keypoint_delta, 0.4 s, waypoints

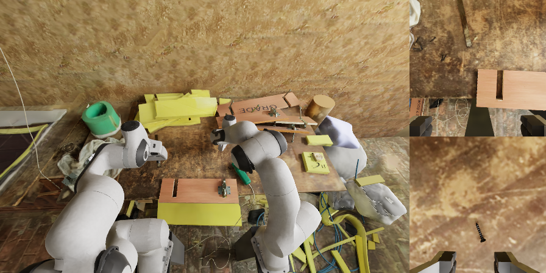R 149 1039 740, 0 100 -1, 51 0 86, 34. L -291 763 437, -1 100 2, 100 1 4, 78. Camera 1091, -1 79 62, 100 1 0

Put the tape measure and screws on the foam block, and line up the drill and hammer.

R500524503504500505496500499
